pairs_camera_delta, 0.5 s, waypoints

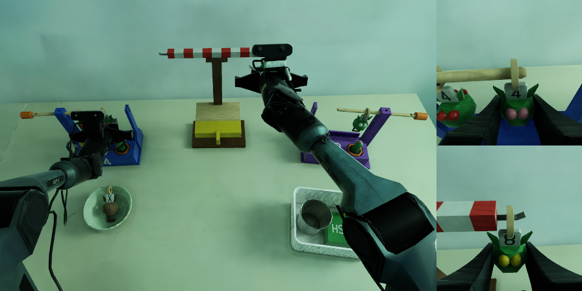R 122 -185 718, 1 -52 85, 100 -1 -2, 36. L -324 -65 842, -7 -53 85, 100 -2 7, 36. Camera 766, -2 -56 -83

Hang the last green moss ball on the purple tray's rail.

R: position x=+0 y=-4 z=-5 grip=-6 | L: position x=-21 y=+1 z=-1 rotation rx=-0.1 ry=+0.1 rz=+0.2 grip=-7
